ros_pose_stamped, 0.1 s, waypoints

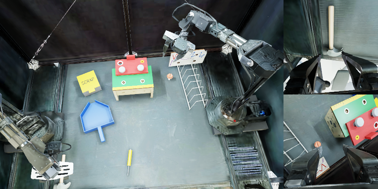R 256 -187 215, -29 42 -86, 44 86 27, 50. L -224 353 86, -6 19 -98, 4 -98 -19, 49. Camera -287 -20 983, 42 -2 -91, -9 -100 -2
right_pose: {position: {x: 0.2557, y: -0.1874, z: 0.2154}, orientation: {x: -0.194, y: -0.944, z: -0.183, w: 0.192}}
right_gripper: {position: 0.0496}
left_pose: {position: {x: -0.2237, y: 0.3534, z: 0.0861}, orientation: {x: -0.995, y: -0.021, z: 0.027, w: 0.095}}
left_gripper: {position: 0.0492}

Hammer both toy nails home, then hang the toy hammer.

right_pose: {position: {x: 0.2545, y: -0.1874, z: 0.2159}, orientation: {x: -0.196, y: -0.944, z: -0.185, w: 0.192}}
left_pose: {position: {x: -0.2321, y: 0.3581, z: 0.0775}, orientation: {x: -0.994, y: -0.007, z: 0.019, w: 0.107}}
left_gripper: {position: 0.0498}
